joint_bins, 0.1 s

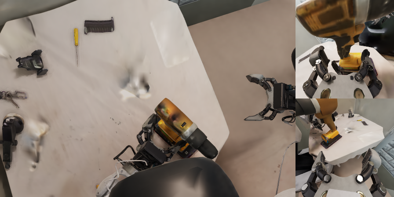R joints -59 -11 13 -76 -68 -34 -65, 299 -329 133, 37 91 -20, 92 -38 -1, 119. L joints 82 -69 -29 -85 91 8 25, 283 -99 123, 55 -83 3, -81 -55 -23, 104. Camera 188 -1 1291, 16 -5 -99, -30 -95 0

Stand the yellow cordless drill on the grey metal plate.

128 128 128 128 128 128 128 254 129 129 128 128 128 128 128 220
